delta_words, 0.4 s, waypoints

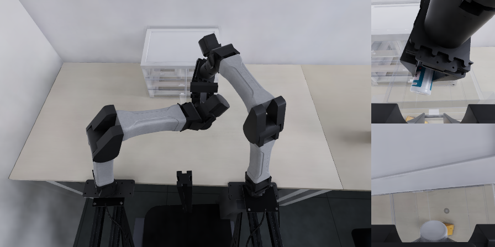R 29 685 551, -31 87 38, 92 38 -12, 33. L 46 695 474, 2 43 90, 100 2 -3, 26. Camera 876, -2 87 48, 100 2 0

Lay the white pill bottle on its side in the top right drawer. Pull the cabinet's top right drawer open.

R right 0 cw 1 open 17 L up 1 away 1 tipaway 0 open 21
